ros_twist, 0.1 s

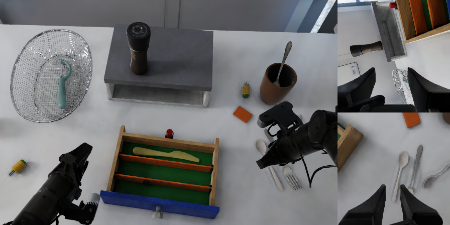R 330 -258 95, 18 14 -97, 52 -85 -2, 24. L 284 180 143, 88 -35 -33, -23 28 -93, 54. Camera 5 7 861, 49 -1 -87, 2 -100 3

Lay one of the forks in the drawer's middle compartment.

right_twist: {linear: {x: 0.015, y: -0.065, z: -0.005}, angular: {x: -0.05, y: 0.04, z: -0.19}}
right_gripper: {position: 0.024}
left_twist: {linear: {x: 0.000, y: 0.000, z: 0.000}, angular: {x: 0.00, y: 0.00, z: 0.00}}
left_gripper: {position: 0.054}
